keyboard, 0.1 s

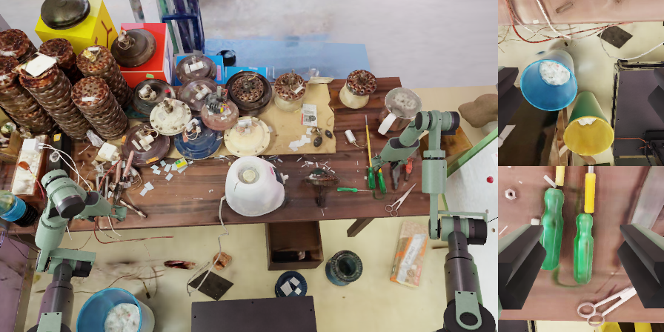R 493 1264 555, 1 100 1, 100 -1 10, 49. L -445 1142 326, 2 100 1, 100 -2 2, 75. Camera 1348, 0 91 40, 100 0 0

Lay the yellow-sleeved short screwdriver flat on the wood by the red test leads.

R> d1 f1 w1
